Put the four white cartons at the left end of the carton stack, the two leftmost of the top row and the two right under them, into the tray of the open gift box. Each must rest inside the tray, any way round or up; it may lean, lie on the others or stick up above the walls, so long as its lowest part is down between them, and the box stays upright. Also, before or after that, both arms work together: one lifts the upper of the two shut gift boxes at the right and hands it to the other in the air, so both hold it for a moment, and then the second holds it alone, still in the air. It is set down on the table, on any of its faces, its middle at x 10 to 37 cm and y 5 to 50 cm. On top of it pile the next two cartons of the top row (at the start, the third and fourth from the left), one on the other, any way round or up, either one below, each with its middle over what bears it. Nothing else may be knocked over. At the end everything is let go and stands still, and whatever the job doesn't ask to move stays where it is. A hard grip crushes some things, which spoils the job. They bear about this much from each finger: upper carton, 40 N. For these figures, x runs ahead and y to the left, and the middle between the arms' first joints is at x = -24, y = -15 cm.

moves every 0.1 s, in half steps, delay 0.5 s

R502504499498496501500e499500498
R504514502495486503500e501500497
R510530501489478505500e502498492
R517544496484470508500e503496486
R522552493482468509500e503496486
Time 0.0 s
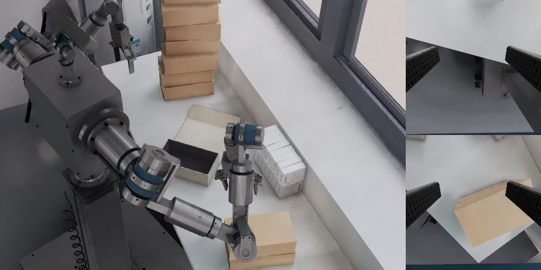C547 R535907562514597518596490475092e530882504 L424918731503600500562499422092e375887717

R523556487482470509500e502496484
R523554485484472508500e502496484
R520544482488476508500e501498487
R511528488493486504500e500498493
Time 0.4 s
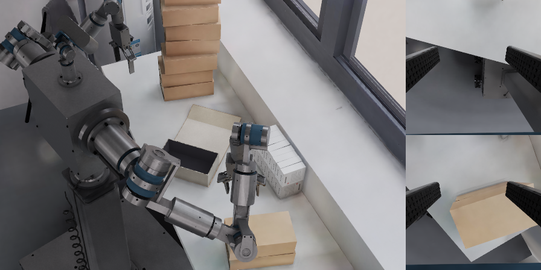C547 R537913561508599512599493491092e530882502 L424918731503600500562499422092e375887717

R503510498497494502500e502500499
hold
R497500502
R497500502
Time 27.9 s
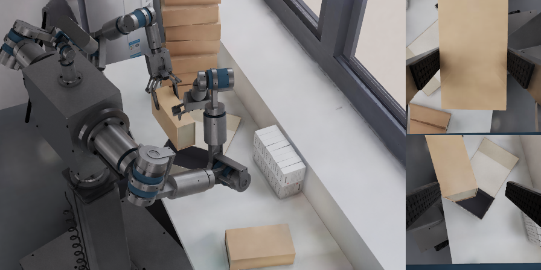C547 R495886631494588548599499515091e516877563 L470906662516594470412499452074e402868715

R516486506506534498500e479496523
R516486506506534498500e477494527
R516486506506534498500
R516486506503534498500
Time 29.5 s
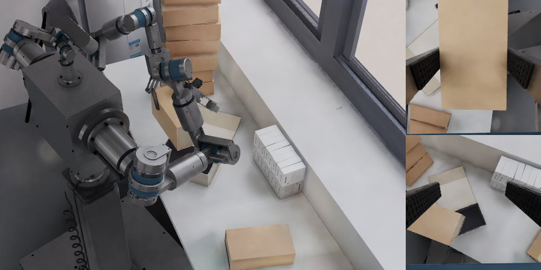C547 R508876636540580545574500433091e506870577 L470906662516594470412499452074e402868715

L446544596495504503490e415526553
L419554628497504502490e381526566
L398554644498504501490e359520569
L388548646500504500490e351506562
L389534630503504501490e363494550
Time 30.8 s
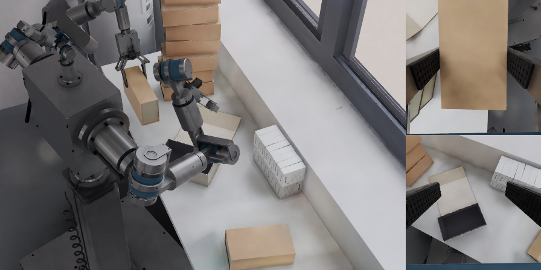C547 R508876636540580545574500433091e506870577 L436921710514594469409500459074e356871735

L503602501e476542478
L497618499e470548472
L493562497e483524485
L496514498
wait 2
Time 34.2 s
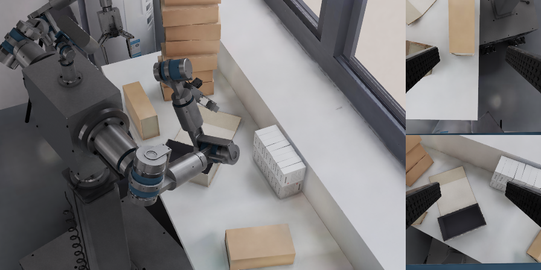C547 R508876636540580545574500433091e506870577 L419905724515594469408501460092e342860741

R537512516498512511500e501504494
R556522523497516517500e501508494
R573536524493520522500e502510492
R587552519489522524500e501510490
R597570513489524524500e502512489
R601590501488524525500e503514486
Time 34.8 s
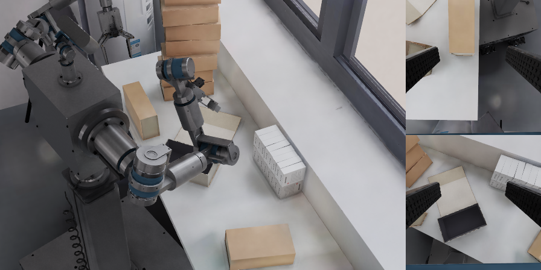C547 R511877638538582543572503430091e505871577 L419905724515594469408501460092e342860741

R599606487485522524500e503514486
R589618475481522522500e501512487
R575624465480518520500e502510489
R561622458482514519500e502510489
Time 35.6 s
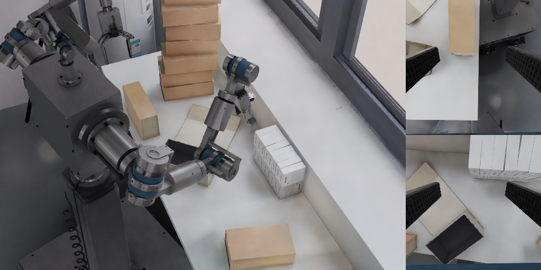C547 R547912638517597515545506411091e506875573 L419905724515594469408501460092e342860741

R503516493e501502497
hold
hold
hold
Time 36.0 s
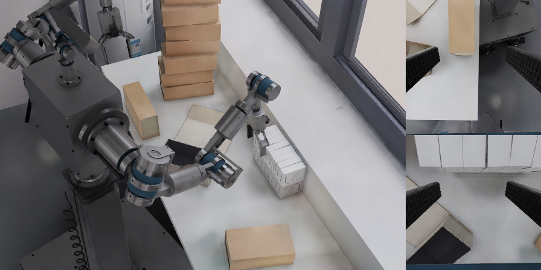C547 R554934629507600503540500408091e506877571 L419905724515594469408501460092e342860741

hold
R509500499501500502493
R514500500501502502493
R517500501502502499484
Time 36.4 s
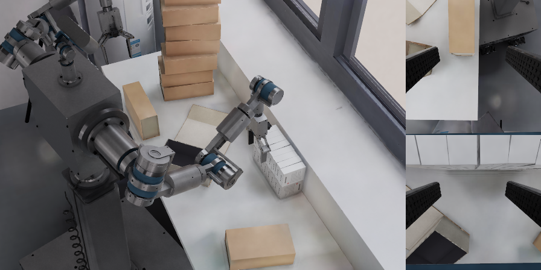C547 R554935628506600502540499408091e507877570 L419905724515594469408501460092e342860741

R520498501502500499489
R517500503500500500493
R516498506
R513498506
R513498506
R509500503500500500469
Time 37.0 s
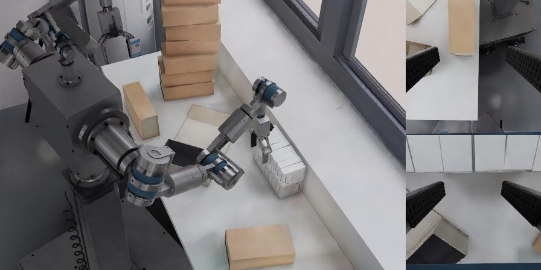C547 R557936627506600502539500408075e508876570 L419905724515594469408501460092e342860741

R504500502500500500469
R500500500500500500479
R500498500500500500494
R501500502500500500494
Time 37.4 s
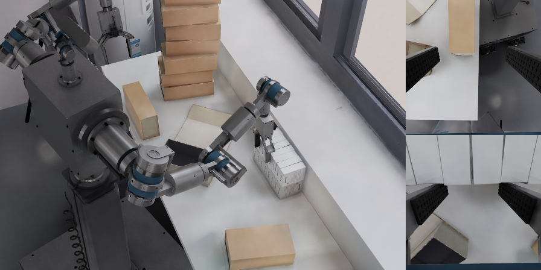C547 R560936629506600502539500408075e510874571 L419905724515594469408501460092e342860741

R500500500500500500494
R489500495500500500504
R480500492
R478500493
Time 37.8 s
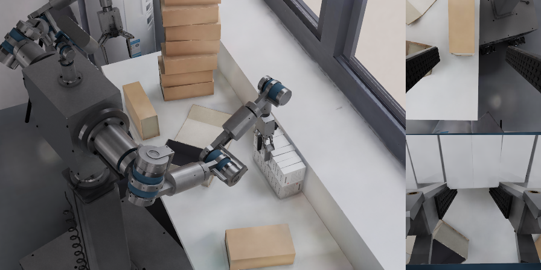C547 R560936629505600502539500408050e510873571 L419905724515594469408501460092e342860741

R480502492
R487502494
R493500497500500500514
R497500499500500500511
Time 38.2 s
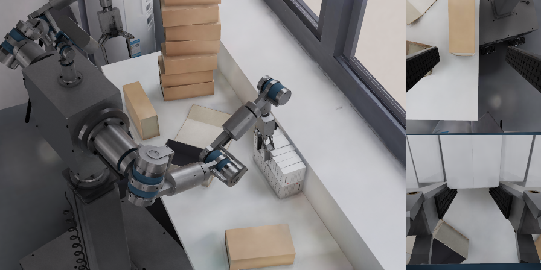C547 R559935628506600503539500408050e509874570 L419905724515594469408501460092e342860741

R500500500500500500508
hold
hold
hold
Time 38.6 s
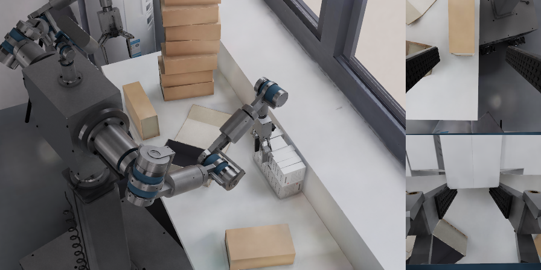C547 R557935626506600503539500408052e508877569 L419905724515594469408501460092e342860741

R507500503
R512500507
R513500506
R513498506
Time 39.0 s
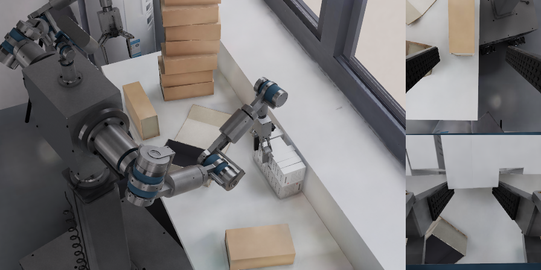C547 R557935626506600503539500408059e508877569 L419905724514594469408501460092e342860741

R511500505
R509500503e496492508
R506500501500500500485
R501500502500500500485
R498500501500500500489
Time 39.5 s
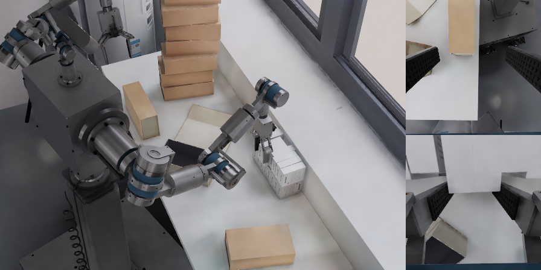C547 R559936628506600502539500408059e509875570 L419905724514594469408501460092e342860741

R500498500500500500494
R500500500500500500494
R500500500500500500494
R489484495500500500504
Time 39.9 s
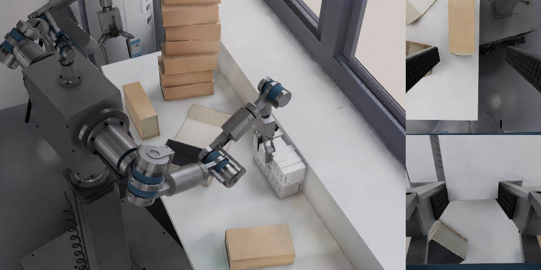C547 R560936628506600502538500408051e509874571 L419905724514594469408501460092e342860741

R480468492
R487478494
R496494498
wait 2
R476466489
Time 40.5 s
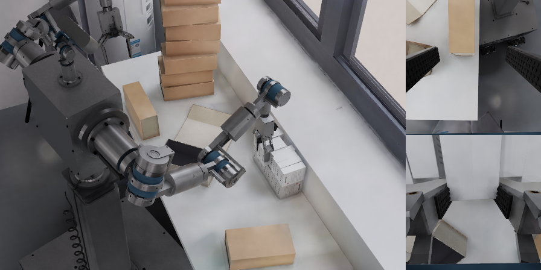C547 R558933627506600502538500408050e508874571 L419905724514594469408501460092e342860741

R451434480
R441422476
R440422475
R440436496511500505500
R441446515523500509500
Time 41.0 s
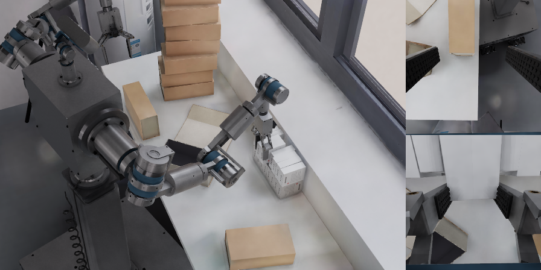C547 R556930625505600502538500408050e508875572 L419905724514594469408501460092e342860741

R438452526529500512500
R437458532532498515500
R438458533532498515500
R437458535532500515500
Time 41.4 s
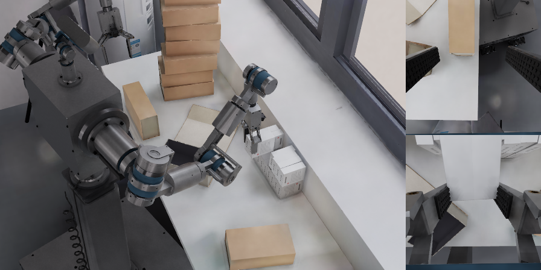C547 R544913622505600505539503408050e505875573 L419905724514594469408501460092e342860741

R437458535532500515500e479518497
R437456535532498515500e480520494
R438456533533498514500
R438456533533500514500
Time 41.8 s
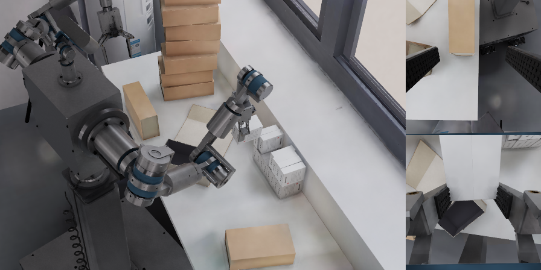C547 R531903629496596528537527411050e500877574 L419905724514594469408501460092e342860741

R463476520517498508500
R489494505e504506492
Re511506491
hold
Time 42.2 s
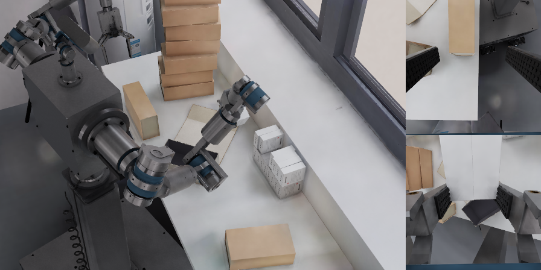C547 R518894636485586549533551421050e495880574 L419905724514594469408501460092e342860741

hold
hold
hold
hold
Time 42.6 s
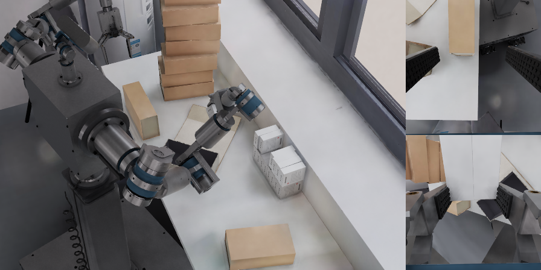C547 R512891639481581556532559425050e491882574 L419905724514594469408501460092e342860741

hold
R499502503502498499500e499504498
R495506515505494497500e497508495
R486510530508488495500e492514491
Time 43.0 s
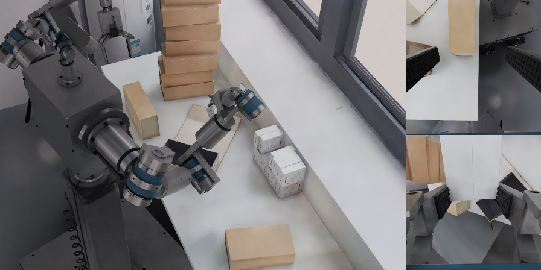C547 R512891639481581556532559425050e491883574 L419905724514594469408501460092e342860741

R474514544512482492500e488522486
R462516556517476489500e483528482
R447518566521472488500e480532477
R428520573523468492500e477536472
R409520576528466496500e472540468
R393514577533466500500e466542463
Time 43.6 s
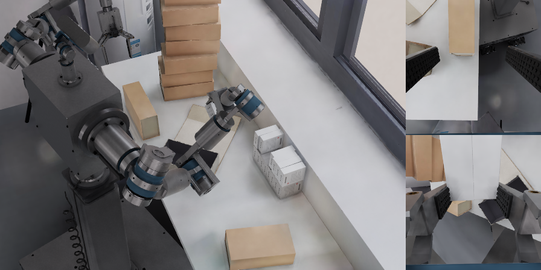C547 R510892645480578559540562433050e489885572 L419905724514594469408501460092e342860741

R378512573534468504500e464544459
R365506565535470510500e463542455
R359500555537474516500e458542451
R362494545536480522500e456540448
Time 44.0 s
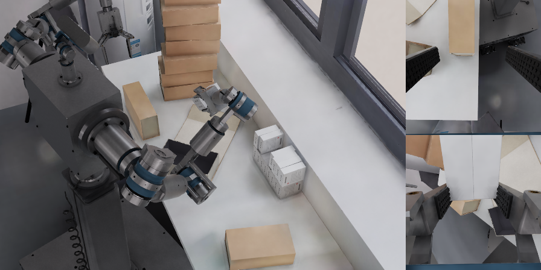C547 R495895661471568567558569456050e485893567 L419905724514594469408501460092e342860741

R371490537532488527500e455536446
R383490529528494532500e454534444
R400494523524500537500e453530443
R421504518518506538500e453526443
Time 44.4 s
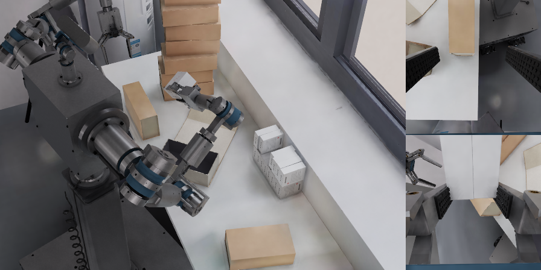C547 R468896675451546574560579490050e477901557 L419905724514594469408501460092e342860741

R439516516511512536500e453522443
R457530514504516536500e454518444
R469546511499518534500e458514446
R480558506494520530500e460510450
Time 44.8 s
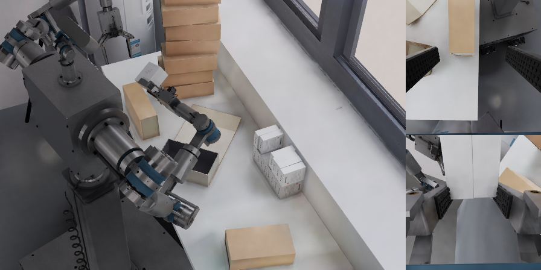C547 R443894682440516579541590513050e467908546 L419905724514594469408501460092e342860741

R484568501490520525500e464508452
R486576497488518522500e468504459
R489572495486516519500e473502465
R493564493487512516500e480502473
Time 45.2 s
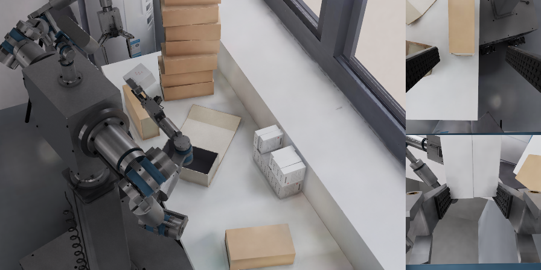C547 R433900686448498585519597514050e458912535 L419905724514594469408501460092e342860741

R495548492489508509500e485500481
R497528495493506504500e491500487
R497510499e497500495
hold
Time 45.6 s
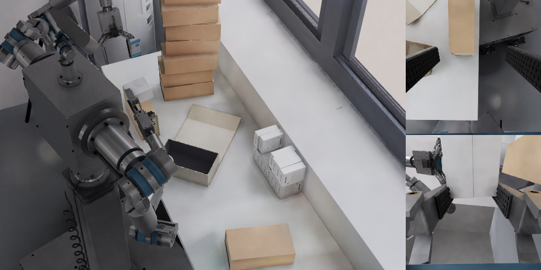C547 R430915686460498592504600504050e451913527 L419905724514594469408501460092e342860741

hold
hold
hold
R500502500
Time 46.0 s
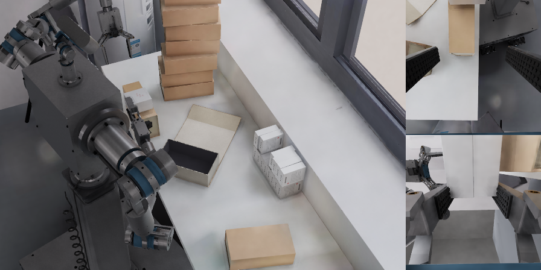C547 R430922685465501594499600499050e449913524 L419905724514594469408501460092e342860741

R500504500
R502504499
R502504499
R500506500
R500506500
hold
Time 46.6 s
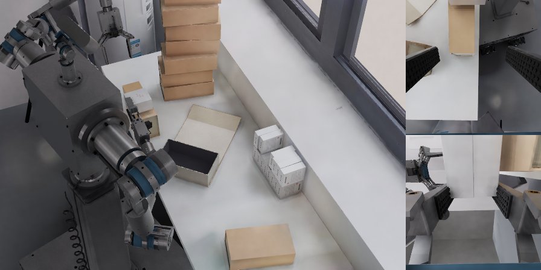C547 R430922685465501594500600499050e449914523 L419905724514594469408501460092e342860741

R500502500
R500504500e511502502
R501504502e513502501
R498504501
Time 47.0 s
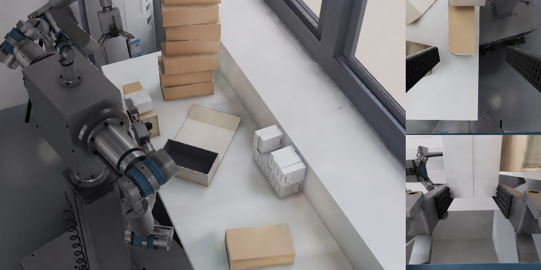C547 R430924684465501594500600499050e449914523 L419905724514594469408501460092e342860741

R503506501
R502506499
hold
R500502500
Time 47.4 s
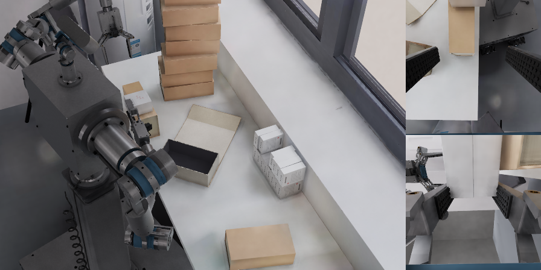C547 R429924684464501593499600499050e449914523 L419905724514594469408501460092e342860741

R500504500
R500506500503500501500
R501506502
R503506501e514502500
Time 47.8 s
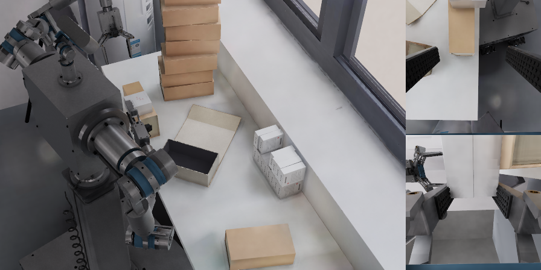C547 R429926684465501594499600498050e449914523 L419905724514594469408501460092e342860741

R500500500
R500500500
R502504499
hold
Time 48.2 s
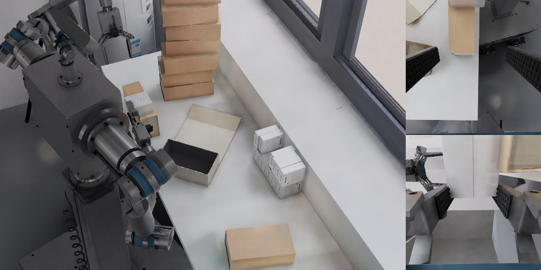C547 R430926684464499593500600501050e450914523 L419905724514594469408501460092e342860741

R500502500500500500540
R500502500500500500540
R500500500500500500534
R502500499500500500515
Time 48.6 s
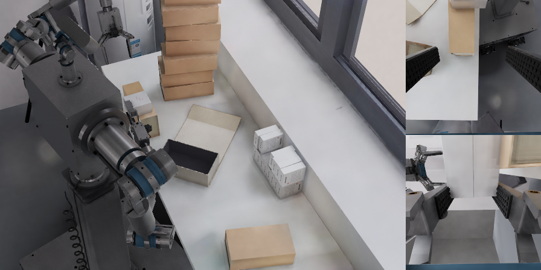C547 R429926684464499593499600500050e450914523 L419905724514594469408501460092e342860741

R500500500500500500505
hold
hold
hold
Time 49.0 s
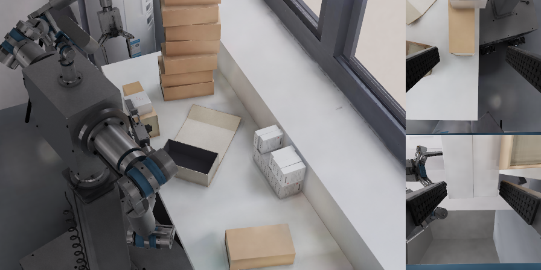C547 R429926684465499593499600500087e450914523 L419905724514594469408501460092e342860741

R480486492
R459472484
R483458456
R516450430
R542454432493502493500
R549456447488502489500
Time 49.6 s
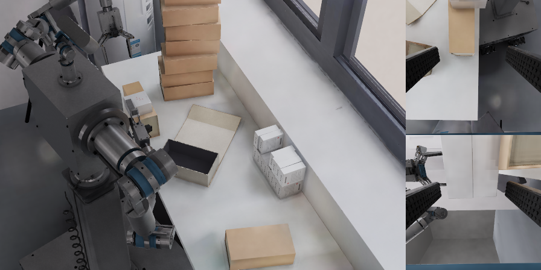C547 R428923684465499594499600501091e451914520 L419905724514594469408501460092e342860741

R555456467486500483500
R544478488487502484500
R558476493482504480500
R569464488472504483500
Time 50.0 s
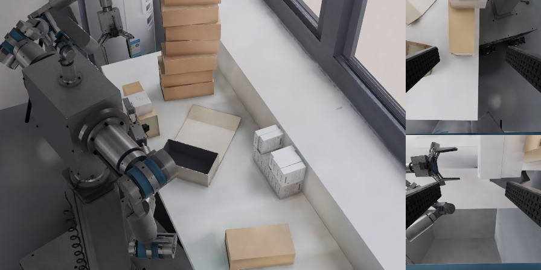C547 R428915672464502593497600497091e457915512 L419905724514594469408501460092e342860741

R582454489471506478500
R579454489472504480494
R577452490472504480494
R577450490472504480491
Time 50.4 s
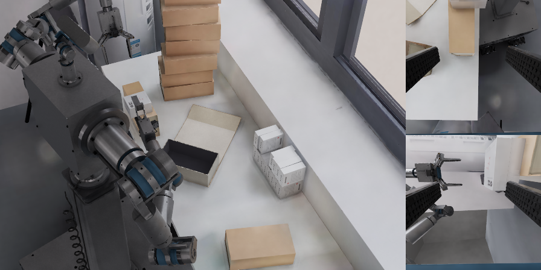C547 R439909667466517593506599484091e470915511 L419905724514594469408501460092e342860741

R577448490471502481494
R577448490471502481500
R577446490472504480500
R543468493485502488500
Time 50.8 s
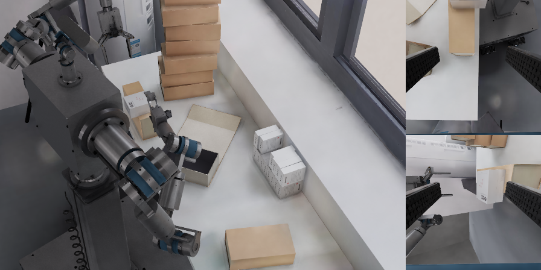C547 R456900664473541587518591462087e477912527 L419905724514594469408501460092e342860741

R512486500
hold
hold
hold
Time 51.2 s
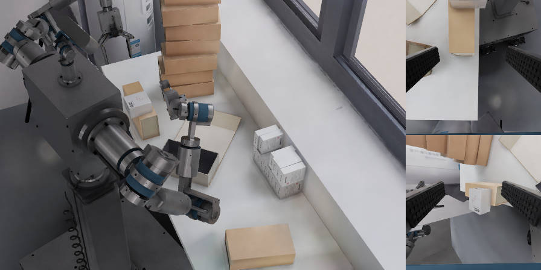C547 R473889662482562576529577443082e491902550 L419905724514594469408501460092e342860741

R512502504499502498500e502498503
R547506517496506493500e504492509
R595512531494512487500e508484519
R637518537490518485500e511476524
R667530532483522482500e514470532
R682538522479522478500e516462535
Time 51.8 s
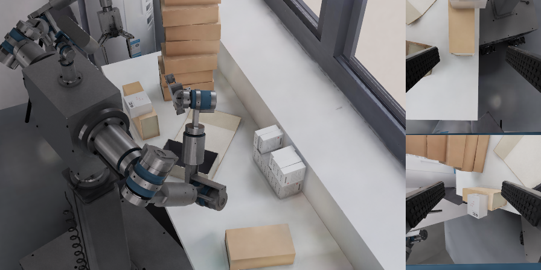C547 R475887662484564575530576442082e496896557 L419905724514594469408501460092e342860741

R687548504471518478500e515458538
R678556483465514480500e515452541
R662562466462512482500e514452539
R639564449459506484500e513450537
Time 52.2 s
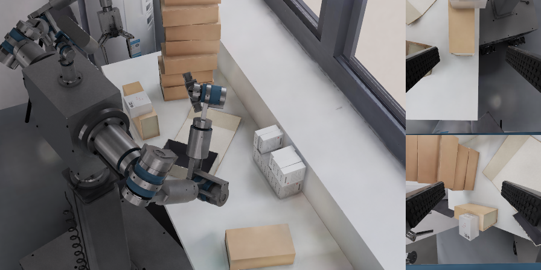C547 R502893668500571570531567432082e498892561 L419905724514594469408501460092e342860741

R612562438455500486500e511450536
R586554434456496491500e509452532
R562544438461494495500e508456526
R543534445467492498500e506464520
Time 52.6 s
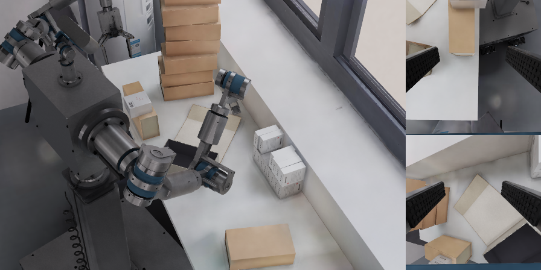C547 R540905665519585550532542415082e501883569 L419905724514594469408501460092e342860741

R527524458474492498500e503474515
R514512474484496498500e501486509
R503504491e499496503
hold
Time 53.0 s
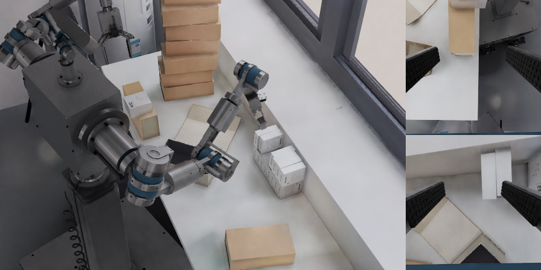C547 R560918651525594521537511408082e503874575 L419905724514594469408501460092e342860741

hold
hold
hold
R499522503e495510496
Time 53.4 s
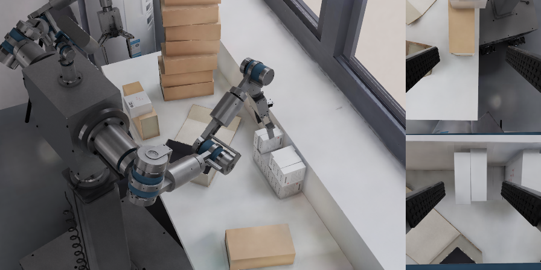C547 R563921645525596510540499409082e504869578 L419905724514594469408501460092e342860741

R497566507e486528490
R497574507e483532489
R497542502e488518493
R498510501
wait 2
